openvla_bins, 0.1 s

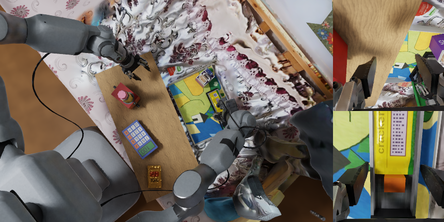R 268 -3 1331, -2 -14 99, 91 -42 -4, 67. L -94 -156 1194, 45 31 84, 74 -65 -16, 50. Camera 1390, -1 -5 -100

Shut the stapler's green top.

126 129 117 128 128 128 169 128 128 128 128 128 128 129
